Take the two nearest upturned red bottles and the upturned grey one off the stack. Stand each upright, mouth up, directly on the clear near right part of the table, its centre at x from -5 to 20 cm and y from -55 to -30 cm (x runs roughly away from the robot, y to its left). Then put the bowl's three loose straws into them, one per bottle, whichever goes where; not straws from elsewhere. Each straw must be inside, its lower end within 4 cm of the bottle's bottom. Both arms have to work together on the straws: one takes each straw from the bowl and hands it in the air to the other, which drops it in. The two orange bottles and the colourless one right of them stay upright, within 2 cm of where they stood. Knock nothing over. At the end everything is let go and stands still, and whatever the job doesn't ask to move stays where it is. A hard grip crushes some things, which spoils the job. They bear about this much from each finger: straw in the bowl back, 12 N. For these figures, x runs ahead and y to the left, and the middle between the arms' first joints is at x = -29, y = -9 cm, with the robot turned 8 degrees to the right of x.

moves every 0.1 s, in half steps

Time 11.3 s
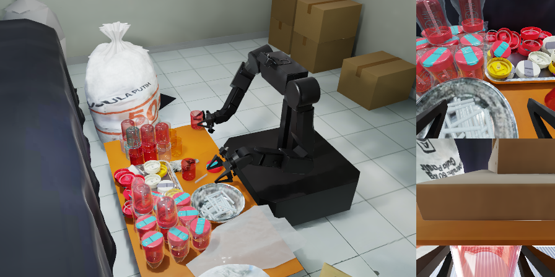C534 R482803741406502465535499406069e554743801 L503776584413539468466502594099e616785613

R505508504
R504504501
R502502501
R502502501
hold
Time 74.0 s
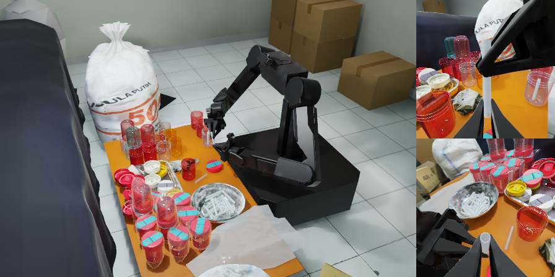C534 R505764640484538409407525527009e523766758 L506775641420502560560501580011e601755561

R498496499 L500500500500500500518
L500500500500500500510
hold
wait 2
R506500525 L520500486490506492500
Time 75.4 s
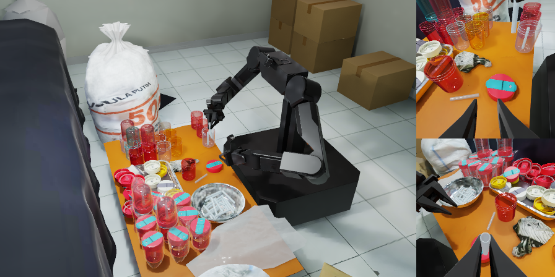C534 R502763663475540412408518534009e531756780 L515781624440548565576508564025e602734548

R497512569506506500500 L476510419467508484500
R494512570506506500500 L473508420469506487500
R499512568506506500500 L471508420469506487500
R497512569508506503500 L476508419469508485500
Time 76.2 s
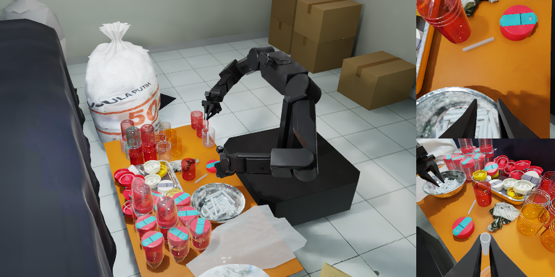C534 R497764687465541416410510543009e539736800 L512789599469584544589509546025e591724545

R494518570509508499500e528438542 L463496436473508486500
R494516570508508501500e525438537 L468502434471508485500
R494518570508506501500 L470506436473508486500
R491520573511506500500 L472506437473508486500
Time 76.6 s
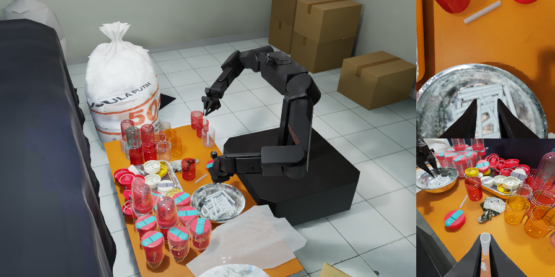C534 R495765699460541418412506547009e542724806 L509792588484594529593505537025e581720546

R487520572511508500500 L470504434471508485500
R491520567511508500500 L472502437473508486500
R494518559510506497500 L473500446478506490500
R495516549510504497500 L476498455482504491500
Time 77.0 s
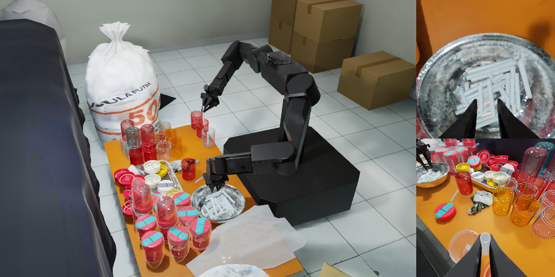C534 R493766709456543422414502550009e542711810 L506795577496599514596499529025e572718549

R494516540509504499500 L483504475489500496500
R499514533505504498500 L483508490
R500514530505504498500 L491510497
R499514527508502496500 L492508497
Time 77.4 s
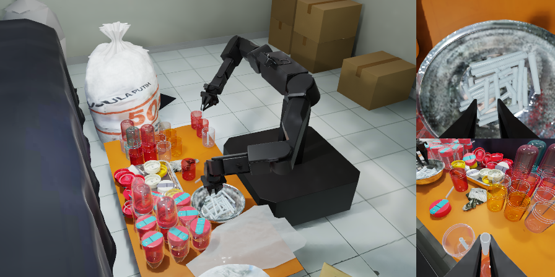C534 R492767714453544423415500552009e541705810 L504797575497599510596500529025e570718550

R498512523505502498500 L496512501
R498510523 L497514501
R502514524506502496500 L497514503
R500512523506502496500 L496510501
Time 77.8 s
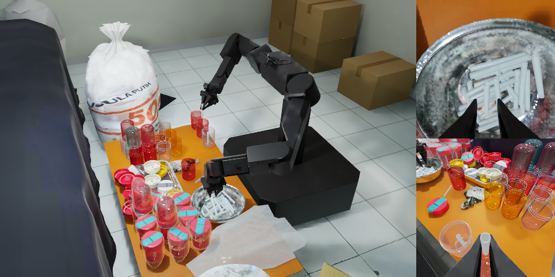C534 R491767716453544424415500552009e540701810 L504800575497599510596500529025e569720551

R500510517 L496504501
R500510511 L496498499
R501510509e504500501 L496496499
R501508509 L496496499
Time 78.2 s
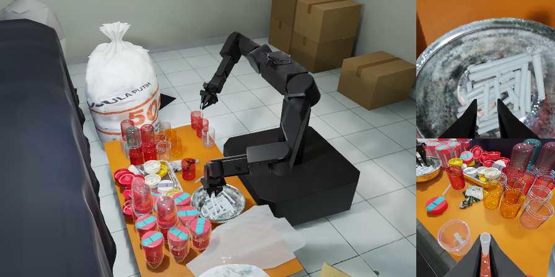C534 R491766717453545424415499553009e540699810 L504800576498599510596499529025e569720551

R503510510 L496496499
R506512508
R504510506
R503506503
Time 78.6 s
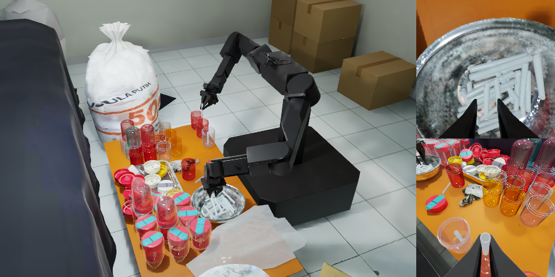C534 R491768718453546425415500553009e540699810 L504800576497599510596500529025e569720551

hold
hold
hold
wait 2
L498508499
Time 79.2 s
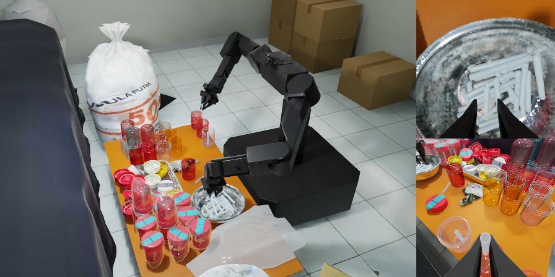C534 R491768718453546425415500553009e540699810 L504800575497599510596500529025e569720551

L500516500500502500500
L501522504
L501526509
L501524509
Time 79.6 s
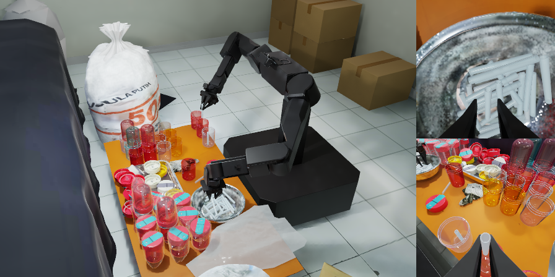C534 R491768718453546425415500553009e540700810 L504804575497600509596500528025e568722552

L500520506
R500530500 L501516504
R500560500 L500514506
R490554499497506503500 L501512504
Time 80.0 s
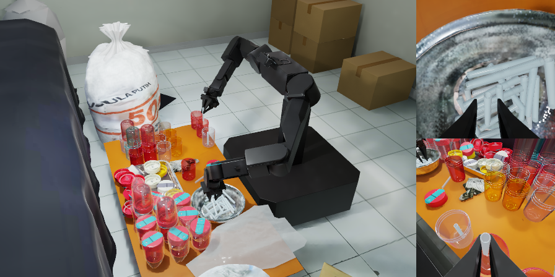C534 R493776718454547425415501553009e543708811 L504806575497600510596500529025e568723552

R487544500 L501510504
R490542499 L501510504
R488532498 L500508506
R491522495 L500506506
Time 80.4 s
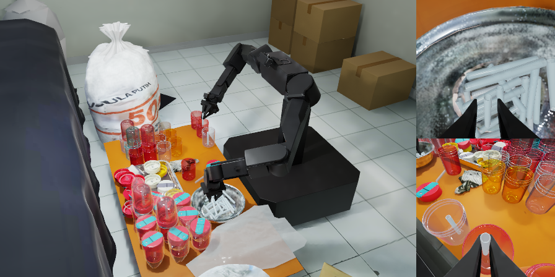C534 R492784719453548426416501554009e546717810 L504807575497600509596500529025e567723553

R491502495 L500504506
R489496494 L501504504
R492494493 L501504504
R494494494 L501504504
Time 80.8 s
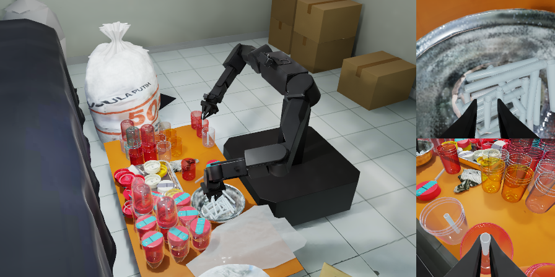C534 R492785719452548426416501554009e546718810 L504807576497599510596500529025e567723553

R492494493499498504520 L499502502500500500484
R494494492499498504520 L500500500500500500484
R493496495499500502512 L500500500500500500493
hold
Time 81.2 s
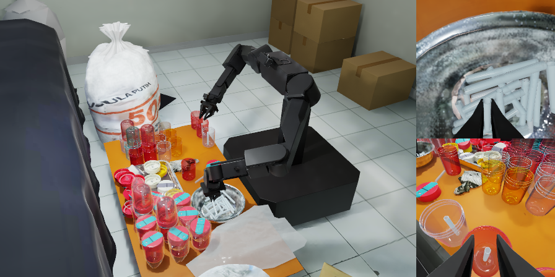C534 R491784719452547425416500554027e546718810 L504807576497599510596500529008e567724553

R499498497
hold
hold
R500480500 L498494499
R500462500 L498488499
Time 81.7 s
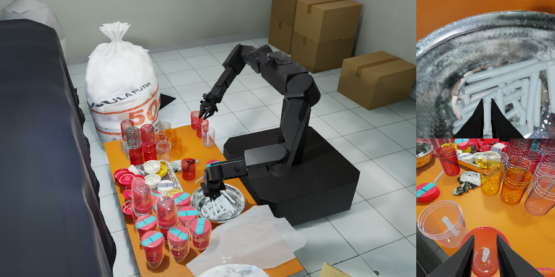C534 R491783719451546426416500555027e546717810 L504807576498600510596500529008e567724553

R505442498 L496478499
R509436499 L496472499
R516448497 L497470497
R517464495 L493470495
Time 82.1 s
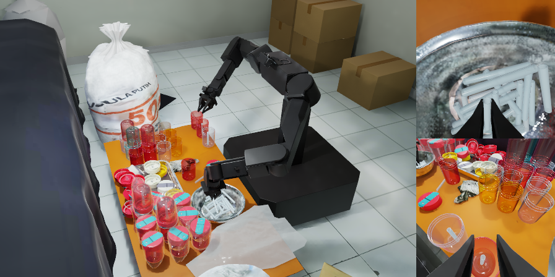C534 R490772719451546426416499555027e543707811 L505806578499599510596498529008e567723553

R515482495 L493462489
R514496496 L495456485
R511500498 L495456485
R511502500 L495462485
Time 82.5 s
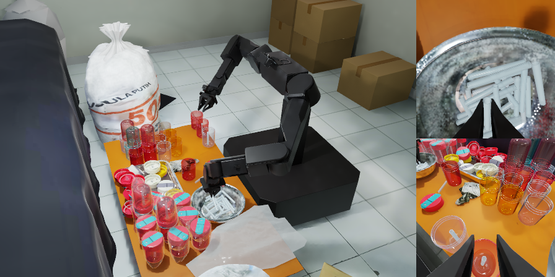C534 R490771718451546426416499554027e542704811 L504801578499599511596498529008e568721552

R511500500 L498468489
R508500501 L500468487
R504498499 L500468487
Re506506502 L498468487
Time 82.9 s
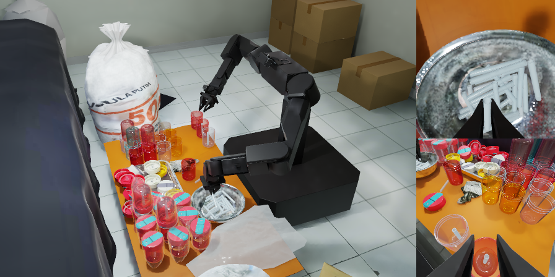C534 R491770718452547426416499554027e542703811 L504798578498599511596498529008e568720551

L498474487
L498480487
L500484487
L502486488
L500484487
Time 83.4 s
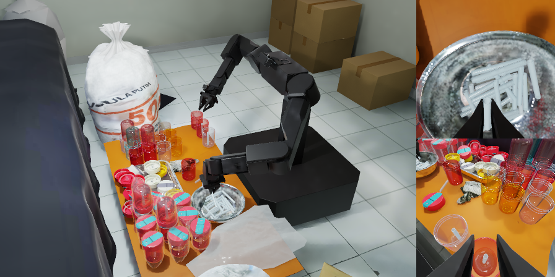C534 R491770719452547426416499554027e542703811 L503797578498599511596499529008e568719551

L500486487
L500488489
L501496496
hold
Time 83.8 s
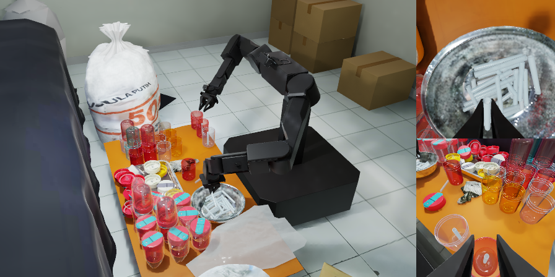C534 R491770719452547426416500554027e542704811 L503795576497599510596500529008e569718550

hold
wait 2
R506500479496494501500 L501484520510494508500
R511500457491490501500 L501468539519490513500
R501492445485492505500 L508464550521490514500
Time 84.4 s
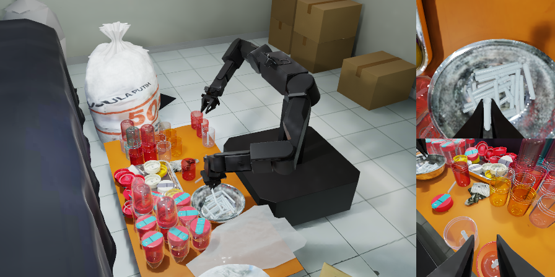C534 R494771713457544421413503549027e545711811 L503790580490598517594503534008e573717548

R500490447487490506500 L505468557522488514500
R501494449489490507500 L511476563524490515500
R499496451492490506500 L512476562524490515500
R499498449490490503500 L510474561523490513500
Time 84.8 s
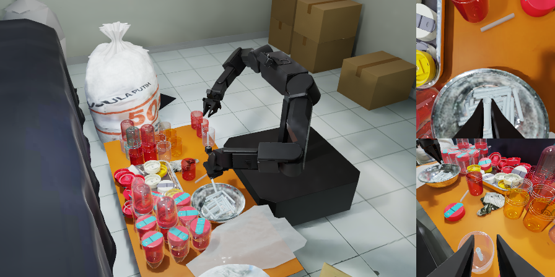C534 R497770702463537415409505541027e546724808 L503783590477593530589508544008e580718546

R497496450490490505500 L509474563522490514500
R499498451490492505500 L509476565524490515500
R500498451490492505500 L513478564523490513500
R502498448490490505500 L510480561523490513500
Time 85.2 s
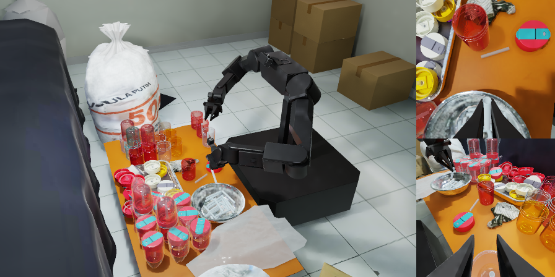C534 R500770692469530410406507534027e545735803 L503778602464584541584510553008e585721546

R499498449492490504500 L511476565524492515500
R499498449490490503500 L511478563522490514500
R499498449490490505500 L511480563522490514500e526542509
R499502449490490505500 L511478565525490513500e525546513
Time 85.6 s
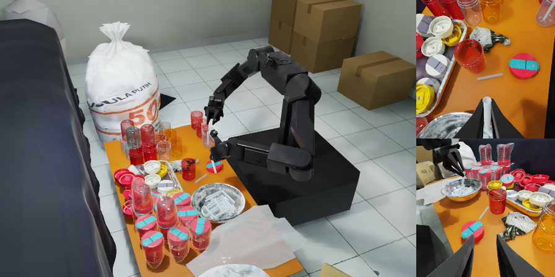C534 R503770681477523405404508525027e543744797 L503772613451572549578510562008e590726546

R500498447490490505500 L508480567525488513500
R498500446492490504500 L506476572524490515500
R501498445490488503500 L507474581526494516500
R500498447490490505500e485544454 L507474581526494516500
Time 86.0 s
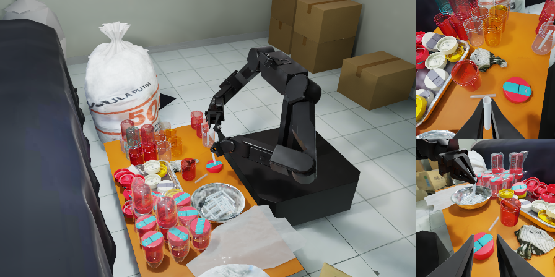C534 R506770671485516402402509516027e540753789 L503768623439558554570508571008e593733549

R499502449492490506500e486542455 L507474577524492515500
R499500451490492503500 L508476573524492515500
R491498459494494504500 L509478565523494513500
R493500466497494503500 L506484553518496509500
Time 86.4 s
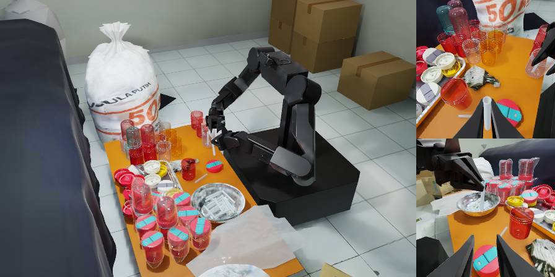C534 R508770662491510401401509510027e539759782 L504763634431545556565505576008e593741553

R492500480 L501490532511496506500
R488500481 L501490528511496504500
R488502479 L501490528511496504500
R488500474 L502492530511498504500
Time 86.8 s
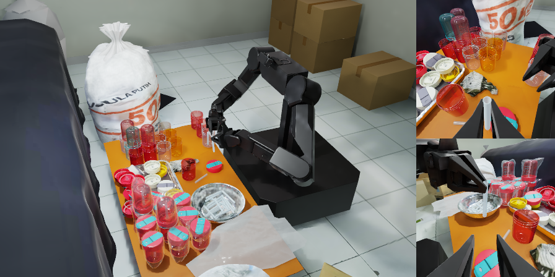C534 R508770658492509401401509509027e538762778 L504762637428540556562503578008e593745555

R488500479 L503492529511498506500
R485500482 L502494524509496505500
R485500482 L501494526509496503500
R486500480 L501492528511498504500
